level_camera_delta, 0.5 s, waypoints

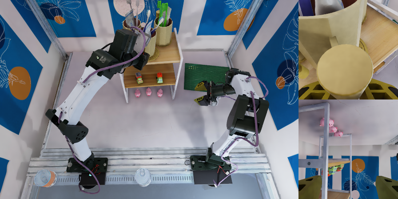R 242 785 480, -83 54 14, -17 -1 -99, 62. L -33 556 536, 42 57 70, 84 4 -54, 19. Camera 960, -1 87 50, 100 1 0

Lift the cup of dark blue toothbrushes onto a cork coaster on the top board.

R500500500500500500499 L510495495508509488481
